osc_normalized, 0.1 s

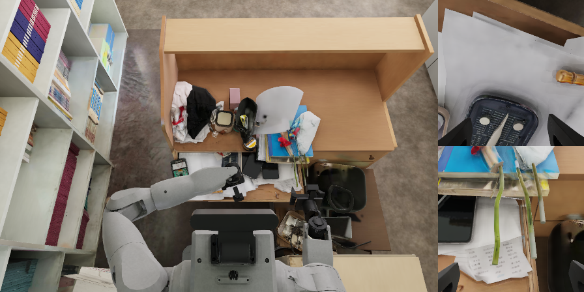R 375 -331 125, 85 0 -53, 0 -100 0, 89. L 430 -18 53, 11 1 -99, -33 94 -2, 60. Camera 57 27 1351, 39 1 -92, 0 -100 -1

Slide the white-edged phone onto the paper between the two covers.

[0.000, 0.000, 0.000, 0.000, 0.000, 0.000, -0.98, 0.027, -0.076, -0.003, 0.005, -0.042, -0.150, -0.54]
